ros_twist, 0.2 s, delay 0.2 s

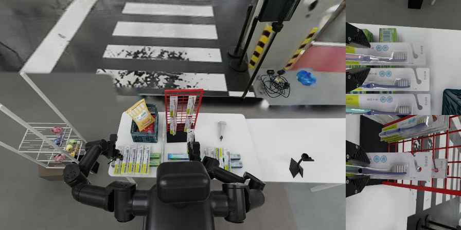R 462 -115 179, 84 5 -54, 6 -100 0, 21. L 365 455 83, 10 1 -100, 3 -100 0, 37. Camera -89 33 1429, 54 0 -84, 1 -100 1

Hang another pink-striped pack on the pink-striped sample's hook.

right_twist: {linear: {x: 0.075, y: 0.004, z: -0.027}, angular: {x: 0.01, y: -0.17, z: 0.00}}
right_gripper: {position: 0.014}
left_twist: {linear: {x: 0.004, y: 0.002, z: -0.019}, angular: {x: -0.01, y: 0.02, z: -0.01}}
left_gripper: {position: 0.030}
